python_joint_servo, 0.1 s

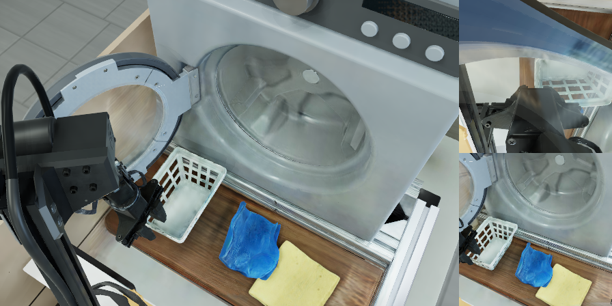R joints 40 10 52 -25 29 -29, 183 108 82, 14 -17 -98, 99 7 13, 21. Camera -6 -139 715, 47 28 -84, 51 -86 0
arm.servo_j([0.701, 0.167, 0.911, -0.442, 0.512, -0.505])
arm.gripper.move(0.021)

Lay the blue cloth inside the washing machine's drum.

arm.servo_j([0.641, 0.080, 0.901, -0.347, 0.576, -0.549])
arm.gripper.move(0.022)
